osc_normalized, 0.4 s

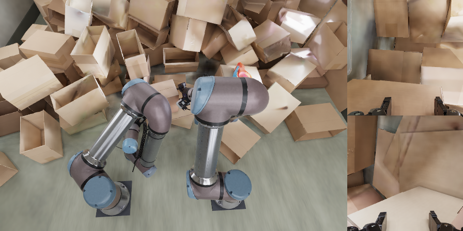R 591 -79 184, 58 41 -70, -70 -18 -69, 60. L 521 194 186, 99 -1 -17, 17 4 98, 60. Camera -133 -23 1119, 52 -1 -86, -5 -100 -1

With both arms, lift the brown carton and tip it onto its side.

[-0.009, -0.039, 0.131, -0.047, 0.218, -0.047, -0.38, 0.040, -0.027, 0.132, -0.052, 0.215, -0.044, -0.37]
